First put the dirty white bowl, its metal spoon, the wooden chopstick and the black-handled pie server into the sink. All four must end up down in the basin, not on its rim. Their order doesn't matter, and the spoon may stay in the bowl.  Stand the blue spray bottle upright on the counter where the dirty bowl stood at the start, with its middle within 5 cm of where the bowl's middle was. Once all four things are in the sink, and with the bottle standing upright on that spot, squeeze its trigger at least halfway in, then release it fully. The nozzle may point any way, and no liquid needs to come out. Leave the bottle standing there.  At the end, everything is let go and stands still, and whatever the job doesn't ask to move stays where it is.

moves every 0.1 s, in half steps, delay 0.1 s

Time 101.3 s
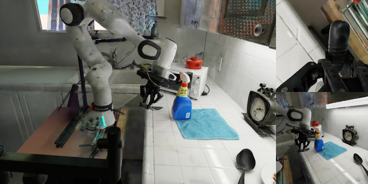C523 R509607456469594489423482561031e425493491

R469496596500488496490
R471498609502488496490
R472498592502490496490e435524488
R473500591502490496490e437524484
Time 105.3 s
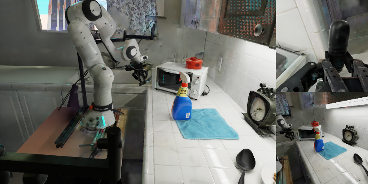C523 R510620578529596505410526535031e428493500

R533516574513512501490
R537514583514514503490
R530512569509512503490
R532514572512512507490
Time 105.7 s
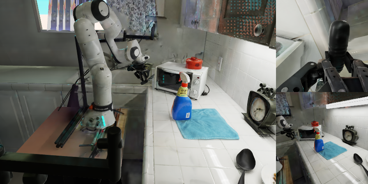C523 R515621588531595510413524542031e437492507

R536512577513512508490
R541512585515512509490
R533512569513510508490
R532514575515510509490
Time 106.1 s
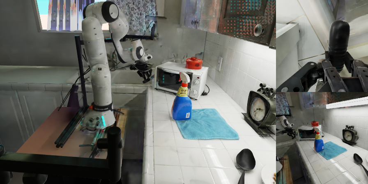C523 R520621599529595514415519549031e449493511

R531514580518510510490
R532512586521508510490
R526510574518506510490
R521510565517506508490
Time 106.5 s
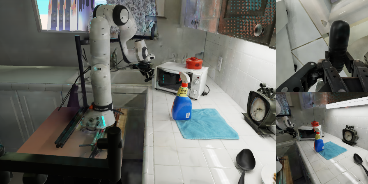C523 R525622611526594521417511554031e463495513

R515510557516504506490
R509508554514504507490
R504506547513502506490
R502504539509502503490
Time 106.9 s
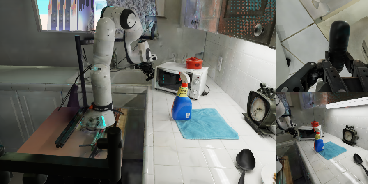C523 R528622619523593529418503557031e472498515

R502504532508500502490
R500504526507500500490
R501502523506500501490
R500502522506500501490
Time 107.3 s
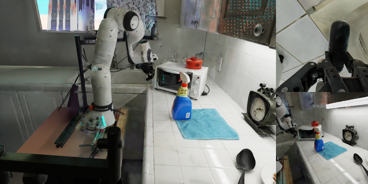C523 R529623624522592533418498558031e476500516

R500502522506500501490
R499502517
R498502511
R497502507
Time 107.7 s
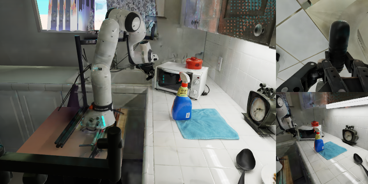C523 R529623627520591535419496558031e478501517

R497502502
hold
hold
hold
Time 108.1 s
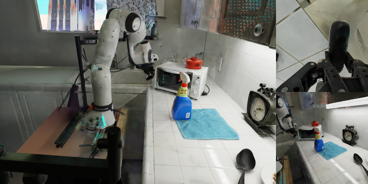C523 R529623627521591536418496558031e478501517

hold
hold
hold
hold
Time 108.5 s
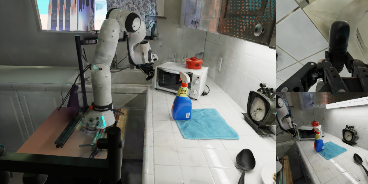C523 R529623628521591536418496558031e478502517

R491498527512500504490
R482496557523500509490
R478500565526498511490
R471506576531496515490
R468506587535496518490
